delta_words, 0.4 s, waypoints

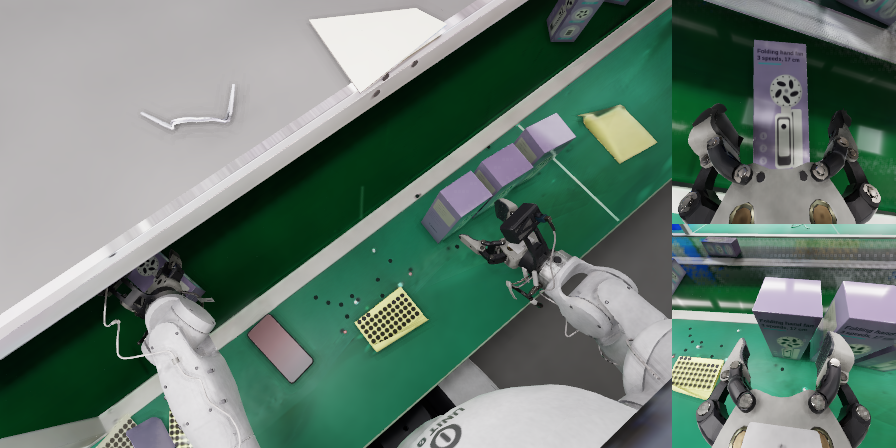R 283 760 256, -63 33 70, 74 -1 67, 97. L -390 854 160, -54 66 52, 61 -12 79, 120. Camera 919, 0 95 31, 100 0 0

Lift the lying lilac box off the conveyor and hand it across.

R left 40 down 10 near 70 tipnear 1 cw 1 open 23 L left 4 down 24 tipright 1 close 47
